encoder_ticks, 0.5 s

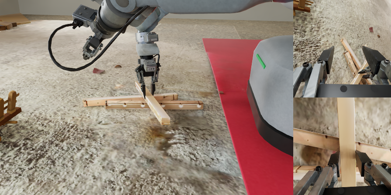R joints -11 66 -68 62 -4 -9 -50, 408 -92 35, -9 16 -98, 88 48 0, 28. L joints 62 -57 -19 -95 -61 43 7, 523 157 259, 60 -56 -57, -22 -80 56, 55. Camera 194 851 420, 21 -90 -37, -97 -23 0
1921,2799,1272,2752,2005,1946,1477,28,2759,1399,1829,972,1358,2539,2128,55

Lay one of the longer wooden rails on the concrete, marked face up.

1954,2718,1281,2901,1991,1906,1492,0,2750,1434,1866,973,1312,2510,2108,54
